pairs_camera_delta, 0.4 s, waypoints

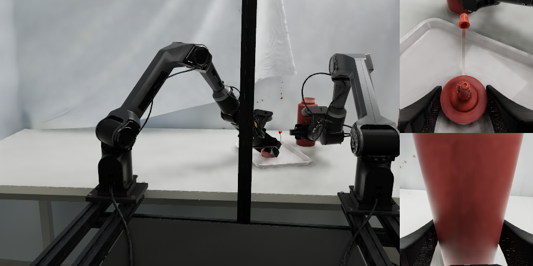R 386 -11 1524, -10 -8 99, 100 -2 10, 69. L 229 59 1396, 56 53 64, 66 18 -73, 53. Camera 419, 0 -97 -25

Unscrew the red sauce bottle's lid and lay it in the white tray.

R: position x=+1 y=+2 z=+0 rotation rx=-0.2 ry=+0.1 rz=+0.2 grip=+31 | L: position x=+0 y=+0 z=+0 rotation rx=+0.3 ry=-0.1 rz=+0.4 grip=+32
